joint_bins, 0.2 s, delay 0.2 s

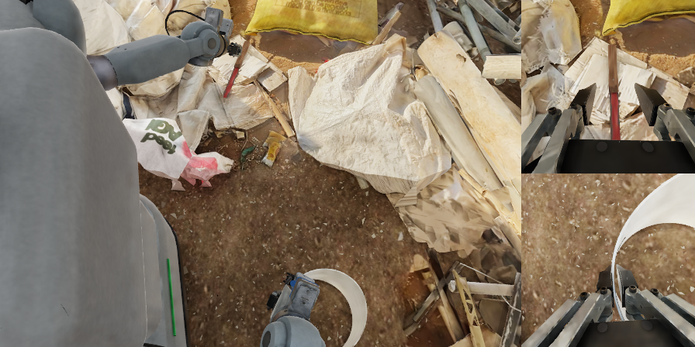R joints 0 52 -95 101 80 -16 18, 292 -28 94, 13 42 -90, 82 -55 -13, 8. L joints 82 -58 -57 -77 -62 25 -33, 295 753 142, 33 62 -71, 88 -48 0, 50. Camera 196 -173 1008, 10 46 -88, 98 -21 0

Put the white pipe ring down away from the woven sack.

126 129 128 124 127 130 127 0 128 128 128 128 128 128 128 127
